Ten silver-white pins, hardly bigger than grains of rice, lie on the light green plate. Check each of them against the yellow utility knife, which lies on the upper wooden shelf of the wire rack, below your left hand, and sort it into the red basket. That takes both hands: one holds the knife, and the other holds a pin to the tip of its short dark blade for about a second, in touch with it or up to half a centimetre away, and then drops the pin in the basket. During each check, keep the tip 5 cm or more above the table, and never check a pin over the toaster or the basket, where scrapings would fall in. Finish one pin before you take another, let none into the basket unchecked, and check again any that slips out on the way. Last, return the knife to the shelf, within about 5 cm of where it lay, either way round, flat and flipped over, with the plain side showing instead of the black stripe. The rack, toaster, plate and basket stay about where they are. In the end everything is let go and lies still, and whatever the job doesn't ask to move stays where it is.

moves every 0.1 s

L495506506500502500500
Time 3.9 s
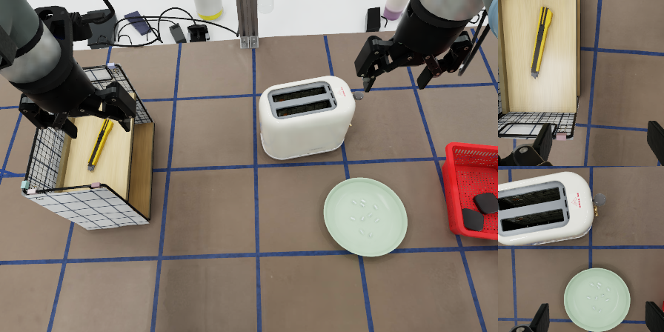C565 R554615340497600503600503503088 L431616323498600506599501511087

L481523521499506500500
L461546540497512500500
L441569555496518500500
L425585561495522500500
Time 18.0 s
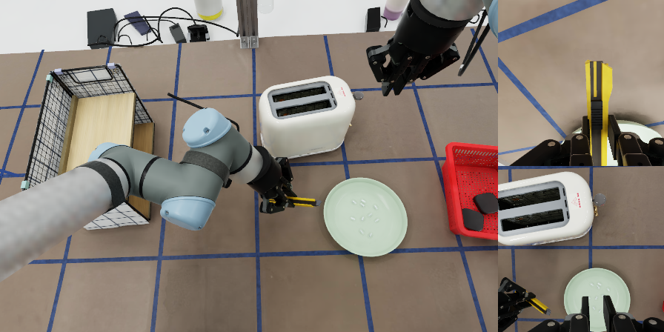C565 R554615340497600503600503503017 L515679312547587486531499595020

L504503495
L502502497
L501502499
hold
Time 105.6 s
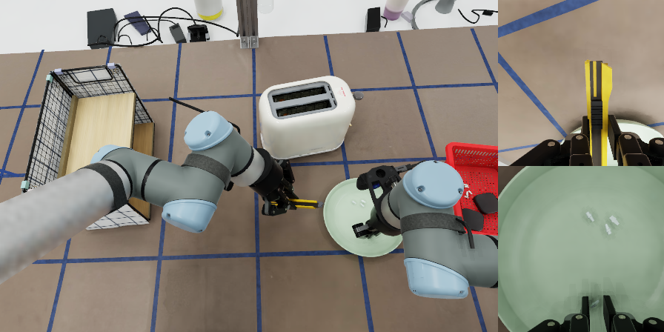C565 R561695297500600500596500526017 L516680311548587485530500595020

R500504500
R500504500
R500504500
R500504500
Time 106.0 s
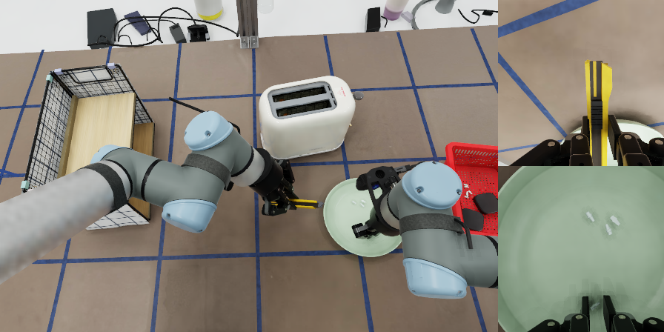C565 R561696297500600500596500526017 L516680311548587485530500595020

R500504499
R500504499
R500503499
R500502500
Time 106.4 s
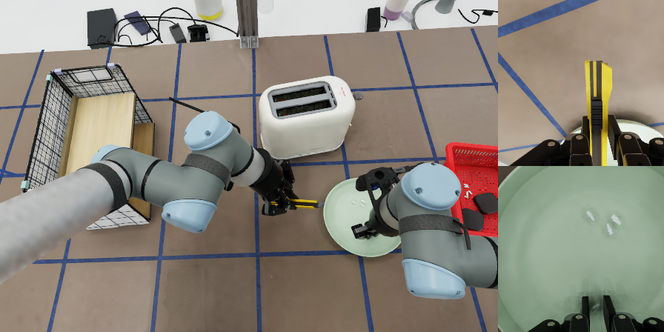C565 R561697297500600500596500526017 L516680311548587485530500595020

hold
hold
hold
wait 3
R500500500500500500483
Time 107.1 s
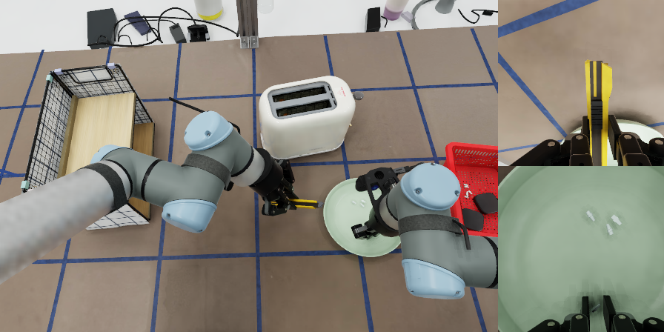C565 R561697297500600500596500526017 L516680311548587485530500595020

R500500500500500500483
R500500500500500500483
hold
R500501499500500500494
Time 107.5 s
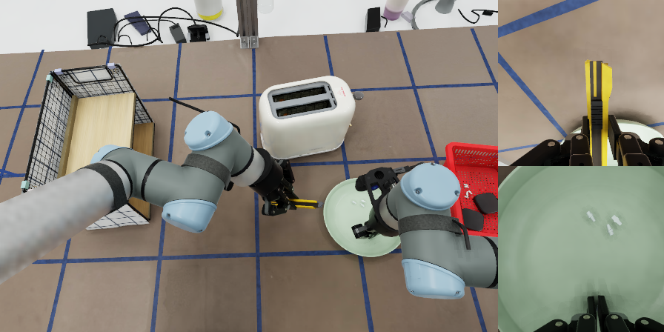C565 R561697297500600500596500527007 L516680311548587485530500595020

R500501499500500500494
R500501499500500500494
R500500499
R500500499
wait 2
R490484503500504500494
R480467507500508500494
R466454513500511500494
R456445518500513500494
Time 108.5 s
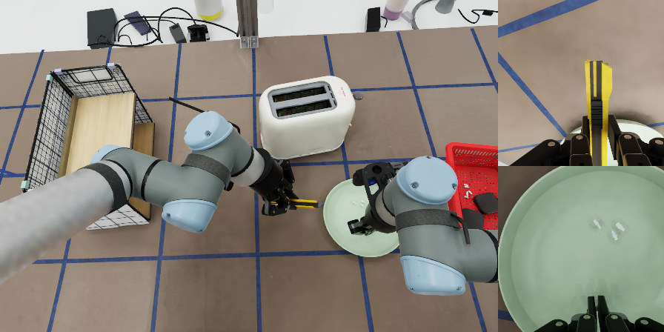C565 R557692299500600500598500521006 L516680311548587485530500595020

R449442520500514500494
R445440521500515500494
R443440522500515500494
R443439522500515500494
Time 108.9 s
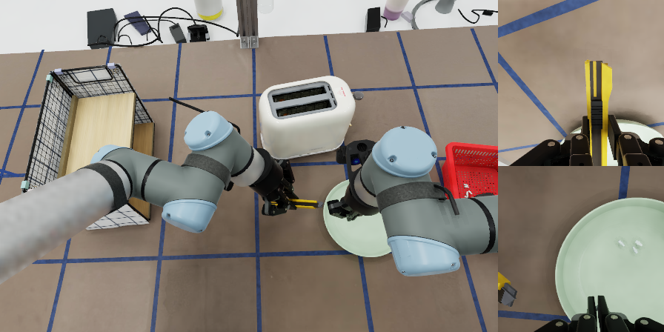C565 R545678304500600500600500509006 L516680311548587485530500595020

R456453516500512500494
R470468511500508500494
R483482506500505500494
R491491503
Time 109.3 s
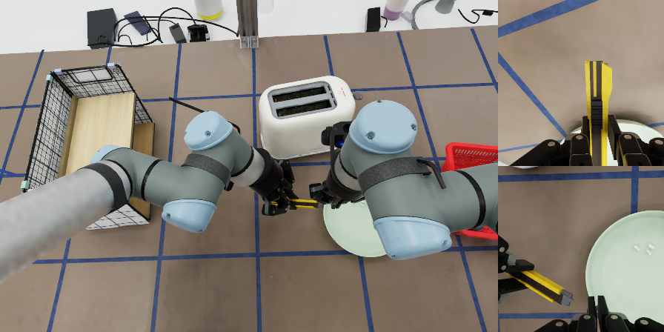C565 R536669307500600500600500502006 L516680311548587485530500595020

R496496501
R498498500
hold
hold
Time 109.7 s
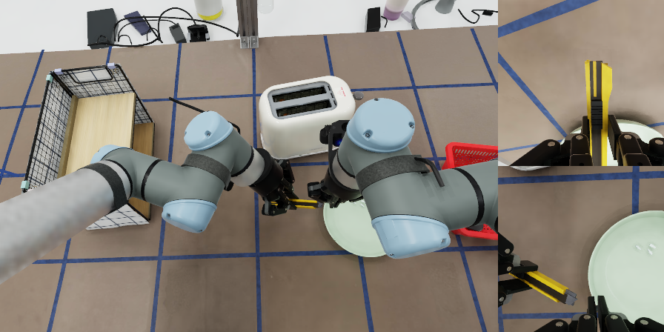C565 R535668307500600500600500500006 L516680311548587485530500595020

hold
R496501502
R487504504
R483506505
R485505505
R489504504
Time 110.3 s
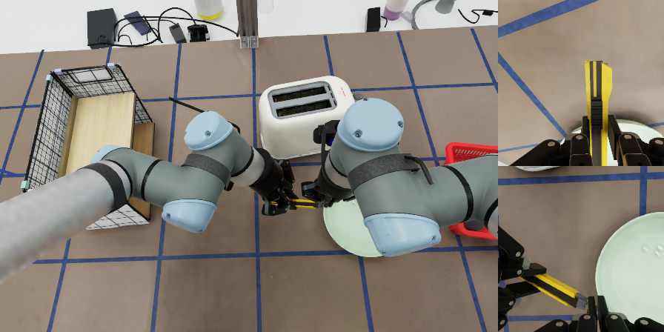C565 R532669308500600499600500500006 L516680311548587485530500595020

R494502502
R497501502
hold
hold
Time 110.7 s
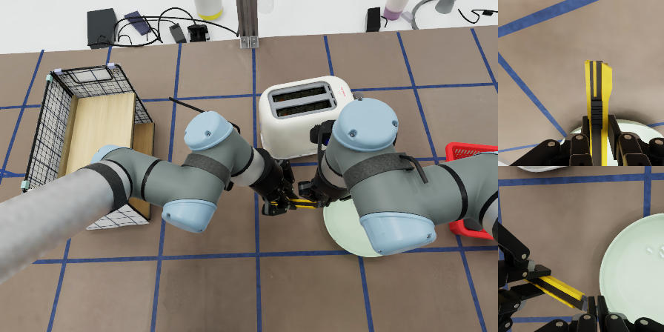C565 R531670308500600499600500500006 L516680311548587485530500595020

hold
hold
hold
hold
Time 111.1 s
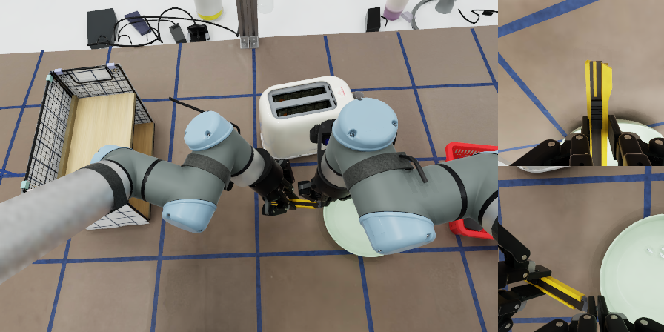C565 R531670309500600500600500500006 L516680311548587485530500595020

hold
hold
hold
hold
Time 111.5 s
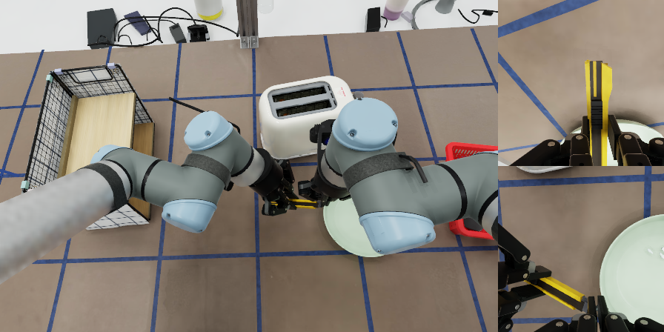C565 R531670309500600500600500500006 L516680311548587485530500595020

hold
R505501503
R521502512500502500494
R545503524500505500495
R575504536500509500495
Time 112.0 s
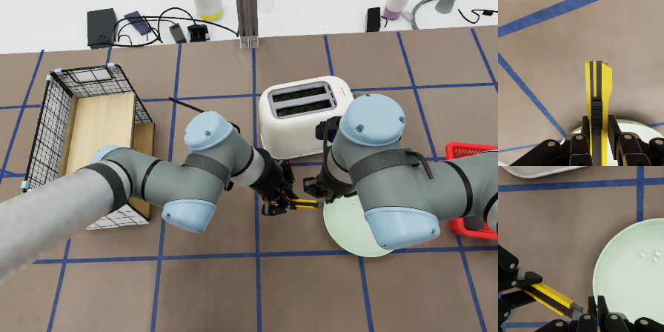C565 R534670310500600500600500500006 L516680311548587485530500595020

R605505544500512500495
R632506546500515500495
R609505535500512500495
R624506529500513500495
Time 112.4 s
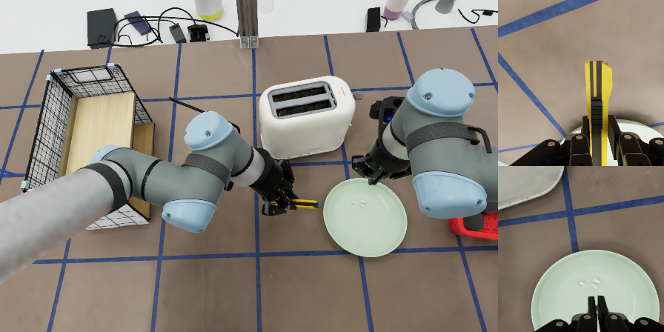C565 R562671322500600500599500488006 L516680311548587485530500595020

R635506520500514500495
R610504513500511500495
R621504505500512500495
R623504495500513500495
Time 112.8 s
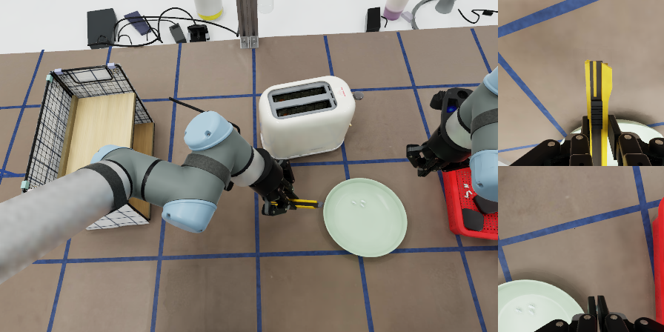C565 R591672326500600500598500478006 L516680311548587485530500595020

R625504488500513500495
R615504483500512500495
R590503483500509500495
R560502487500506500495
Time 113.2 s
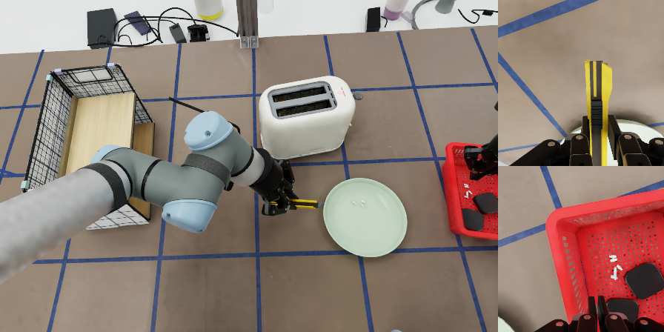C565 R616673323500600500595500469006 L516680311548587485530500595020

R535501491500504500495
R518501495
R509500498
R504500499
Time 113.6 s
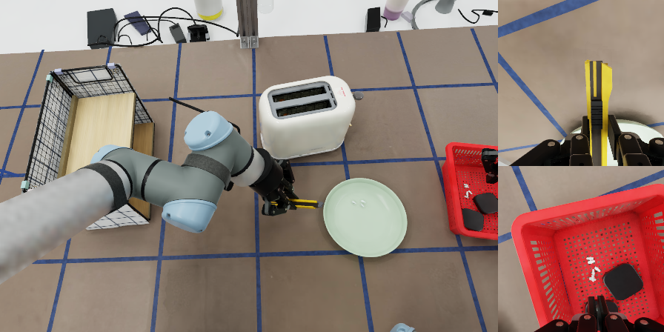C565 R625674321500600500594500466006 L516680311548587485530500595020

R502500500
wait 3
R500506500
R500512500
R500518500
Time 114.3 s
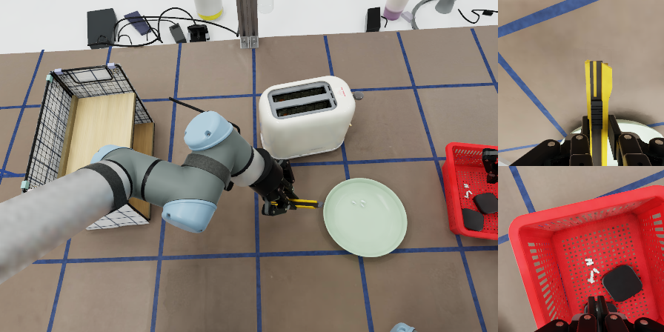C565 R625674322500600500594500466006 L516680311548587485530500595020

R500522499
R500524499
R499525499
R499525499
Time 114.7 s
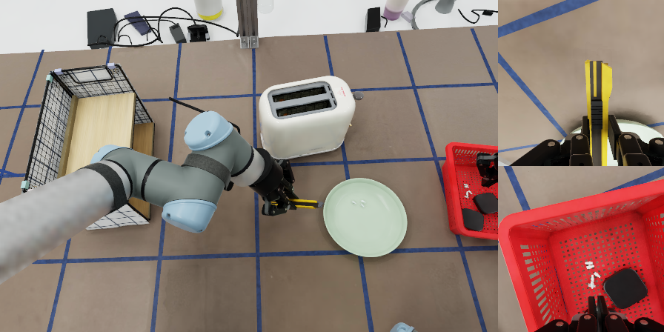C565 R625680322500600500594500466006 L516680311548587485530500595020

R499526499
R499520499
R499520499500500500514
R499520499500500500506
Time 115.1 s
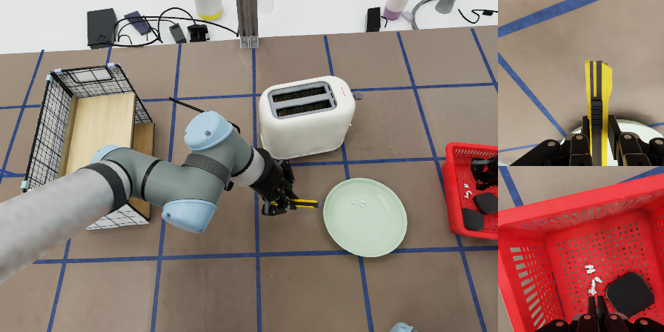C565 R625685322500600500594500466006 L516680311548587485530500595020

R493496498500492500506
R487472498500484500506
R481450498500476500500
R477433498500471500500
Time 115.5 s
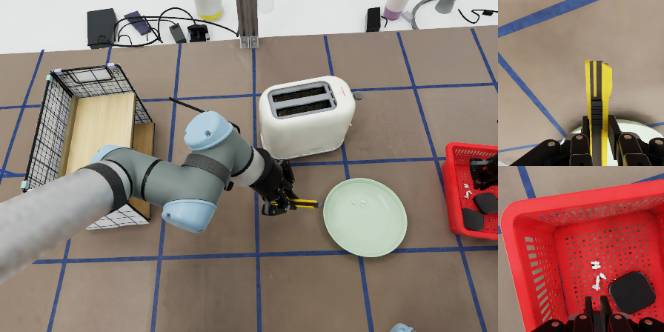C565 R623681321500600500597500476011 L516680311548587485530500595020

R481445498500476500500
R486460498500483500500
R491477498500490500500
R495488499500495500500
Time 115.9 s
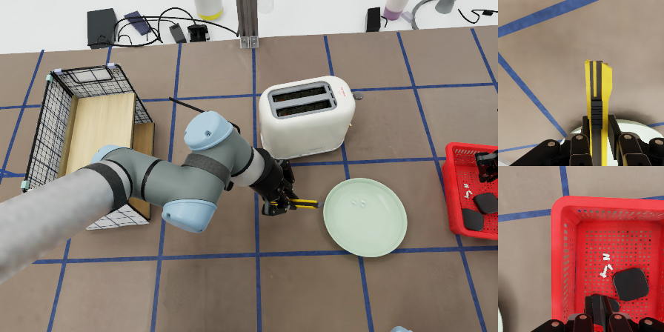C565 R619670321500600500600500492011 L516680311548587485530500595020

R497494499
R498497500
R499498500
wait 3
R490502502500496500500
R468511506500486500500
